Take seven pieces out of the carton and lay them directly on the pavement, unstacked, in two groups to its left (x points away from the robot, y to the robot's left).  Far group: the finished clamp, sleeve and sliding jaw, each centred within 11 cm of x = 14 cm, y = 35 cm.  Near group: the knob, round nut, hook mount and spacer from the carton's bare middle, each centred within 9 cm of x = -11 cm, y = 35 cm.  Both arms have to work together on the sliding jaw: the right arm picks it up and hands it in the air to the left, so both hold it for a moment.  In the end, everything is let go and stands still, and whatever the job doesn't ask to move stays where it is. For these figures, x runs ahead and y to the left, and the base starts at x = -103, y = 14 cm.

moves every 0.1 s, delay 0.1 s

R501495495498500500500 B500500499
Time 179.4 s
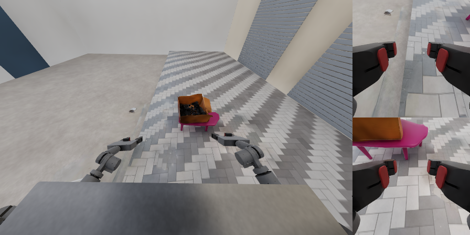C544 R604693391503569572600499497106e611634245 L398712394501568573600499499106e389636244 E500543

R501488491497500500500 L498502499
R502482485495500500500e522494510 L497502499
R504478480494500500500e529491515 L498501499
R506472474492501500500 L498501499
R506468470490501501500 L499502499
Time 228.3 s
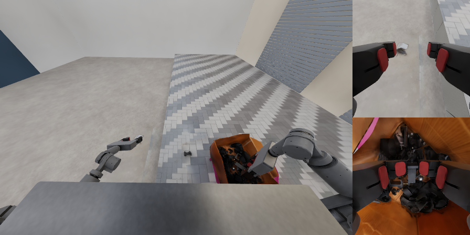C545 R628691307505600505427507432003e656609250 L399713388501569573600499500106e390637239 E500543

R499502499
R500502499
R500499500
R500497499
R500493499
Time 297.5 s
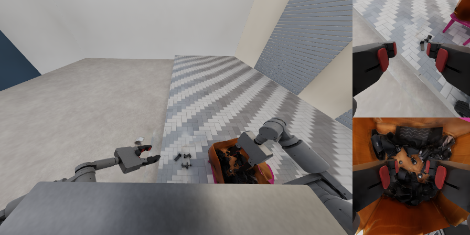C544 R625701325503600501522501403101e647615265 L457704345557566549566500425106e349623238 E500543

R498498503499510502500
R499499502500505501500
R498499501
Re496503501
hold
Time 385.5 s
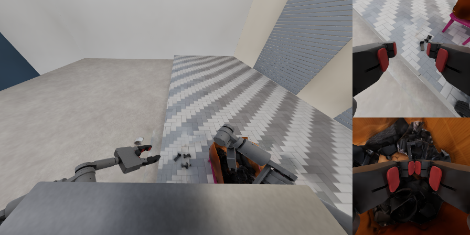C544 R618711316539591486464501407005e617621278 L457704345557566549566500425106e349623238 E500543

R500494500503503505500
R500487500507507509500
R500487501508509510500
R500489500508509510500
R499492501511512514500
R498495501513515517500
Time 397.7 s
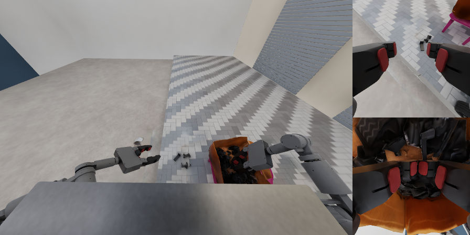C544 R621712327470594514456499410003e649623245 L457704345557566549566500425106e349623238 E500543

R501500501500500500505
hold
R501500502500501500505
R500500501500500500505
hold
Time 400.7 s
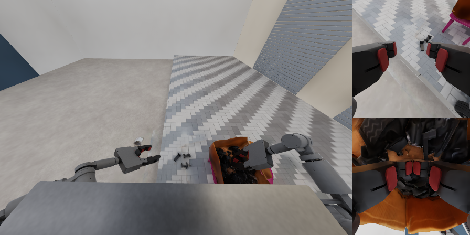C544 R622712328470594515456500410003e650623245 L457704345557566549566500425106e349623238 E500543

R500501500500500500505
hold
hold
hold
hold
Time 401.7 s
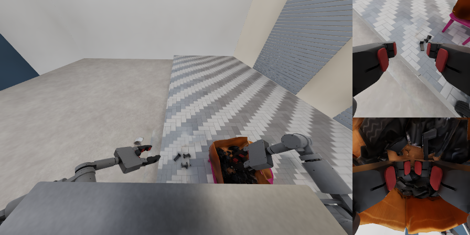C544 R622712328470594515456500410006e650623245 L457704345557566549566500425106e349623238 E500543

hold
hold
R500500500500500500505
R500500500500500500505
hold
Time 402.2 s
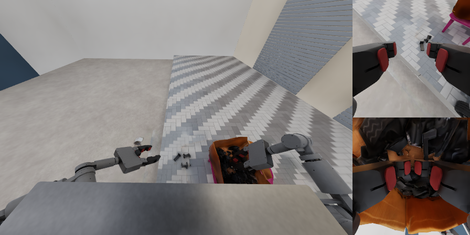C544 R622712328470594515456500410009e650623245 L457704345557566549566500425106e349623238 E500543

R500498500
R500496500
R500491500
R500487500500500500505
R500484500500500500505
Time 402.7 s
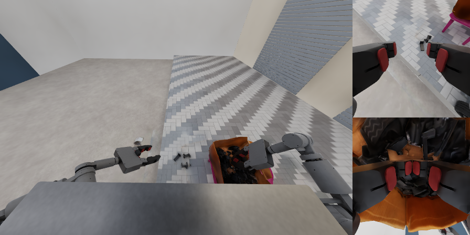C544 R622710328470594515456500410003e650622246 L457704345557566549566500425106e349623238 E500543

R500482500500500500505
R502486498498495494540
R503491496497490489540
R502494497497488488540
R502495497496488488540
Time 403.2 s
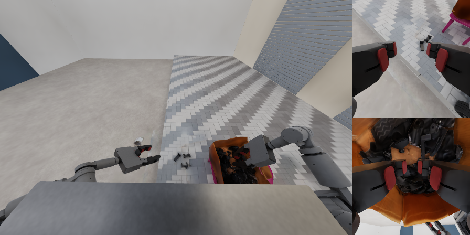C544 R622703327478597509464501407057e650620252 L457704345557566549566500425106e349623238 E500543

R502495498496488487540
R502495498497488487523
R501496499498491490508
R501497499498493493500
R501498499499496497500
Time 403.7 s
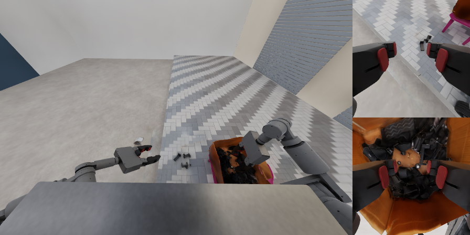C544 R623701325496600501482501402106e646617264 L457704345557566549566500425106e349623238 E500543

hold
hold
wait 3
R497501495500513500500
R495503491500526499500
R494504489499531499500
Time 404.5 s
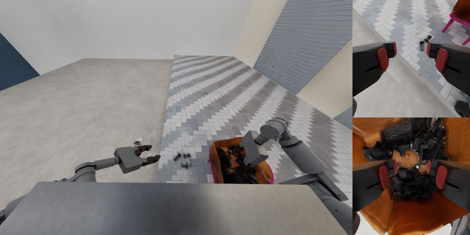C544 R623701324500600501472501404106e644618265 L457704345557566549566500425106e349623238 E500543

R494504488499531500500
R495504489500529500500
R495504490500526500500
R497503494500515500500
R499501498500504500500
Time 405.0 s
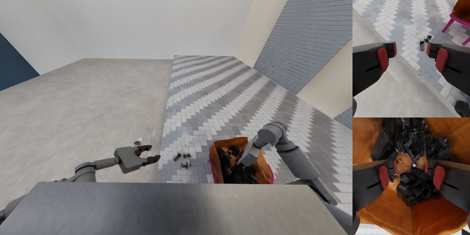C544 R621702320501600501431501428106e638624262 L457704345557566549566500425106e349623238 E500543

hold
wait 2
R500499498498492501500
R501497498496484502500
R501494496494472502500
R503493493493464502500
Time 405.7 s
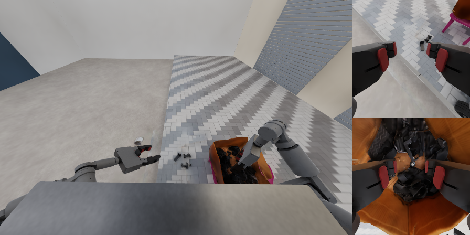C544 R620701319498600497441497419106e639622264 L457704345557566549566500425106e349623238 E500543

R504493491492460503500
R505493490491459504500
R505495489491458504500
R505496488491458503500
R505499487492458503500
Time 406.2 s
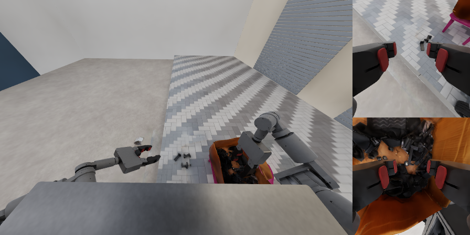C544 R622699313501598481513481403106e642613273 L457704345557566549566500425106e349623238 E500543

R505500487492459503500
R505502486492464503500
R505502487493468503500
R504502490495475502500
R504502492496480501500
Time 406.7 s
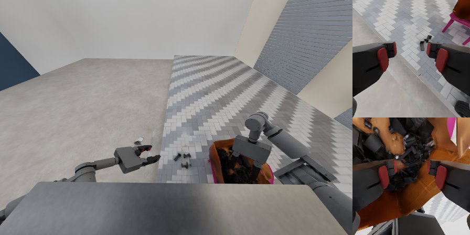C544 R625699306512595472570472435106e641610278 L457704345557566549566500425106e349623238 E500543

R503501495497487501500
R501501497499493501500
hold
hold
hold
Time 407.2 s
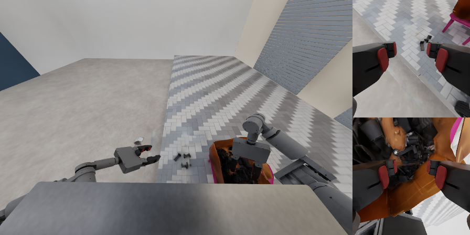C544 R625700304515595471581472449106e641609278 L457704345557566549566500425106e349623238 E500543

hold
R501493501
R502486502
R502479504
R502476504
R502481507500505499500
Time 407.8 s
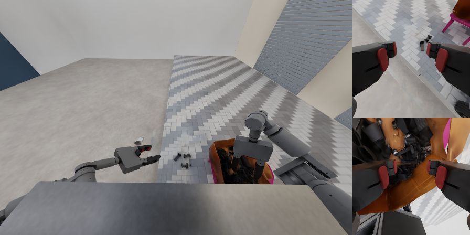C544 R626693305515594471581471449106e641607280 L457704345557566549566500425106e349623238 E500543

R502486508500510498500
R501490509501517496500
R500493510502522495500e498490509
R499496512502523495500e498490509
R500497513502524496500
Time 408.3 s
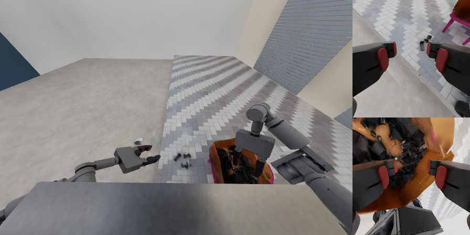C544 R627687309513594468563468429106e639603285 L457704345557566549566500425106e349623238 E500543

R500501512502524496500
R498504511502524495500
R498508509502524495500
R498510507502523495500
R498511505502523495500
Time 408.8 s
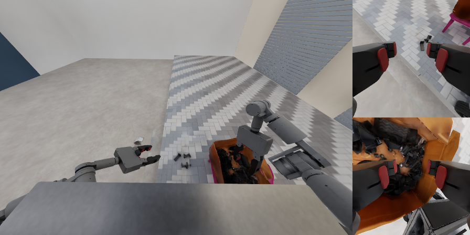C544 R627689314507594467523466409106e637601287 L457704345557566549566500425106e349623238 E500543

R498511503502524496500
R498511502502523496500
R498511501501522496500e496509496
R499507500500512497500e495507498
R499502500500503499500
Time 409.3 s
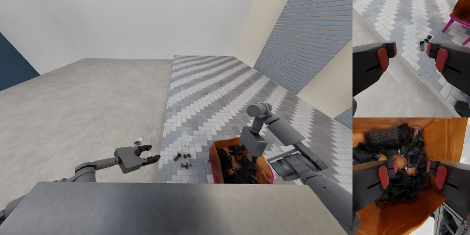C544 R626694316501595468483468407106e636604286 L457704345557566549566500425106e349623238 E500543

hold
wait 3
R502503500
R503506500
R503510500
R502513499
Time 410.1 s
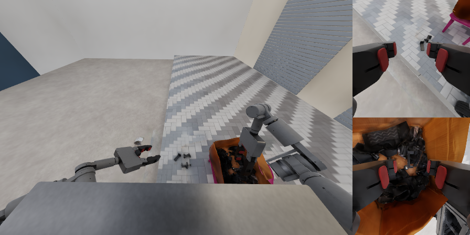C544 R625696316501595468482469407106e636605286 L457704345557566549566500425106e349623238 E500543

R501514499
R501513500
R500511500
R500509500
R500507500
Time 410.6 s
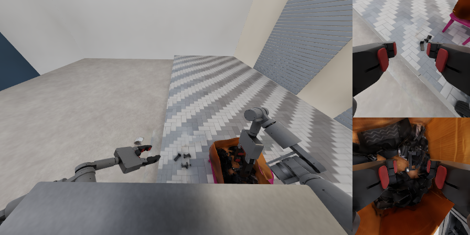C544 R626703315501595468482469407106e636607284 L457704345557566549566500425106e349623238 E500543

R500504500
R498502501
R497501501
R496500501e497505498
R496500501e497505498
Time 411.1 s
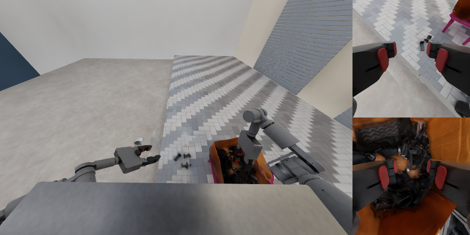C544 R626704316501595468482469407106e635607284 L457704345557566549566500425106e349623238 E500543

R496500501
R496500501
R496500501
R496500501
R496500500
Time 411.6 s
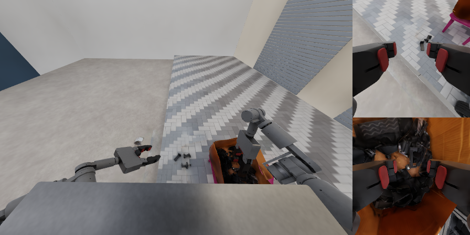C544 R624704316501595468483469407106e633608285 L457704345557566549566500425106e349623238 E500543

R496500501
R496500501
R496500501
R498500500
hold
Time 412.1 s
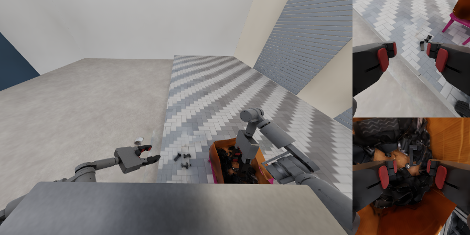C544 R622704316501595468482469407106e632608285 L457704345557566549566500425106e349623238 E500543

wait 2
R498501501
R497502501
R497502501
R495502501
R495501502
R495501502
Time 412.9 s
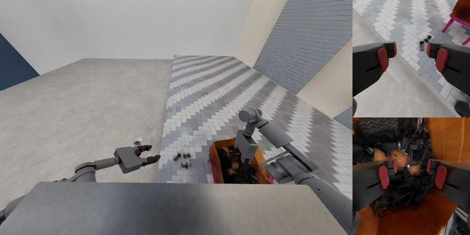C544 R621705317502595468481469407106e631608286 L457704345557566549566500425106e349623238 E500543

R495500502
R494500501
R494500501
R495500501
R497501501
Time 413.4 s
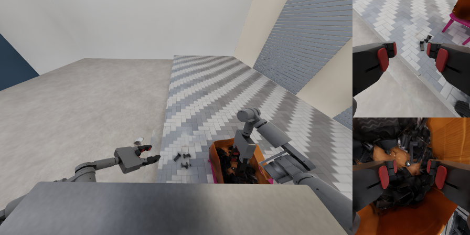C544 R619705317502595468481469407106e629608287 L457704345557566549566500425106e349623238 E500543

hold
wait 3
R498500500
R497500500
R496500500
R497500500
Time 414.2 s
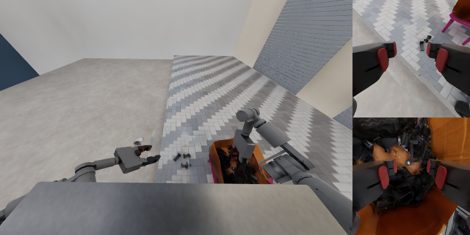C544 R618705318502595468481469407106e629608287 L457704345557566549566500425106e349623238 E500543

R497500500
R496500500
R496500499
R496500500
R496500500
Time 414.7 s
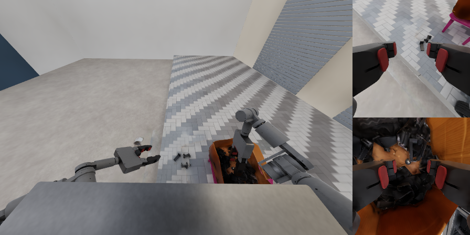C544 R617705318502595468480469407106e628608287 L457704345557566549566500425106e349623238 E500543

R496500500
R496500500
R496500500
R497500500
R497500500
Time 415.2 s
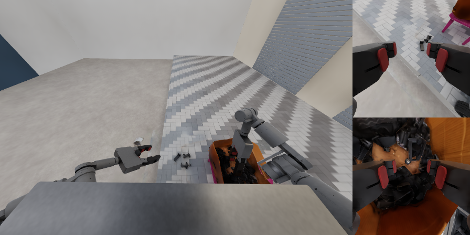C544 R616705318503595468479469407106e628608287 L457704345557566549566500425106e349623238 E500543

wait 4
R500500500
R502500500
R503500499
R504500499
R506500500
R508499500
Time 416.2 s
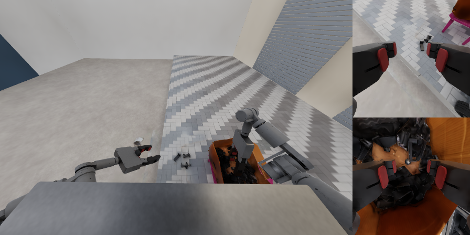C544 R617705318502595468481469407106e628608287 L457704345557566549566500425106e349623238 E500543

R509496500
R508493500
R507489499
R506486499
R504484500503505499500
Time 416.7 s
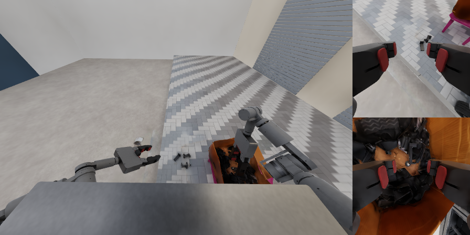C544 R620702318501595468483469407106e631607286 L457704345557566549566500425106e349623238 E500543

R503483501505509499500
R501488501505511499500
R499493502505513498500
R497498502508517498500
R497502502510521498500
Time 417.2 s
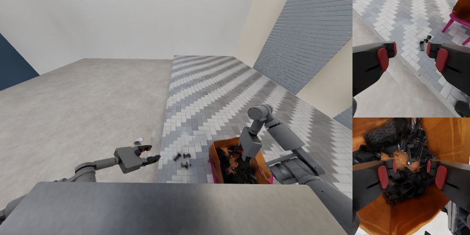C544 R619695319498597477465478409106e635610281 L457704345557566549566500425106e349623238 E500543

R499505501510523497500
R498505501510523497500
R498505500510522497500
R498505501510522497500
R499503500506513498500
